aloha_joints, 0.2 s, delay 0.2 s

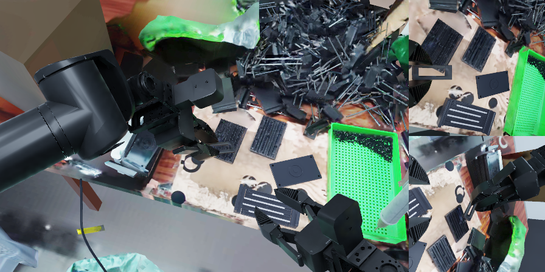R joints 23 -35 4 -151 -29 53 4, 365 -115 114, 70 51 -50, 60 -80 1, 44. L joints -79 30 -87 -88 41 42 -43, 501 -20 89, 1 -55 -83, -100 -1 0, 20. Camera 155 17 770, 48 -3 -88, -7 -100 0
[-1.384, 0.525, -1.520, -1.542, 0.715, 0.735, -0.758, 0.22, 0.409, -0.615, 0.071, -2.630, -0.501, 0.923, 0.072, 0.47]

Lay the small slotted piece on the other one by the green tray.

[-1.403, 0.513, -1.565, -1.408, 0.528, 0.438, -1.057, 0.09, 0.148, -0.622, 0.185, -2.545, -0.547, 1.068, 0.136, 0.47]
